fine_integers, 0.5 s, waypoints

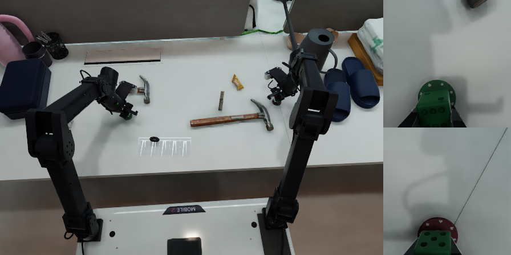R 466 -423 27, 14 7 -99, 43 -90 -1, 25. L 436 216 35, 22 -13 -97, -53 -85 0, 26. Camera -108 -36 842, 49 -1 -87, -6 -100 -2
46573,-42302,2742,-30166,-6768,-2415,2471,43629,21613,3501,29351,-8350,3827,2645

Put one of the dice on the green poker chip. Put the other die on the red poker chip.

46568,-42304,2086,-30168,-6764,-2413,1166,43638,21623,2544,29340,-8372,3785,1176
